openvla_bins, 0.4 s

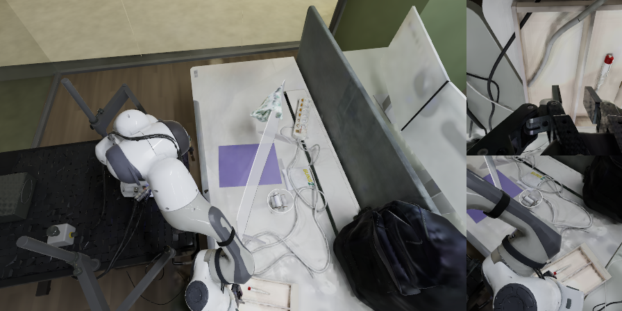R 26 556 912, 35 55 75, 20 -83 52, 31. Camera 1185, 0 -53 -85

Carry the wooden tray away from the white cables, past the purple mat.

151 124 139 128 141 115 88
